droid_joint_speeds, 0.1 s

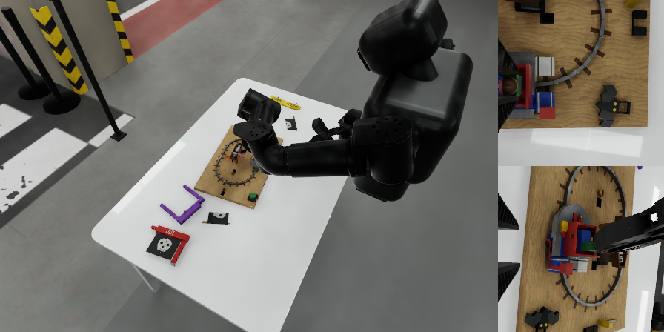R joints 13 -47 46 -128 -44 19 -47, 318 -93 106, 77 22 -60, 27 -96 -1, 29. L joints -71 14 -92 -80 44 63 -26, 448 -56 109, 2 -27 -96, -99 -17 3, 19. Camera 49 745 1082, 31 -55 -78, -87 -50 0

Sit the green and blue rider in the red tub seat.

[0.00, 0.00, 0.00, 0.00, 0.00, 0.00, 0.00, 0.70, 0.00, 0.00, -0.01, 0.02, 0.00, -0.02, 0.00, 1.00]
